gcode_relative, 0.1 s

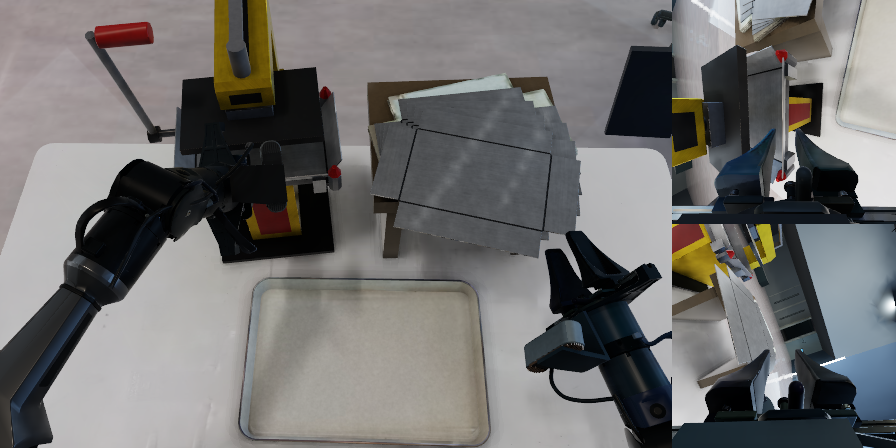R 296 -233 287, 96 29 0, 11 -35 93, 30. L 393 150 262, 58 -17 -79, -81 -11 -57, 24. Camera -3 2 878, 49 4 -87, 3 -100 -3

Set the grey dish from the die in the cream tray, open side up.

T1 G91 G1 X-1.8 Y6.4 Z-0.4 A-4.1 B-1.6 C1.6 S30.1
T2 G91 G1 X0.2 Y0.5 Z-0.3 A0.0 B0.0 C0.0 S24.2
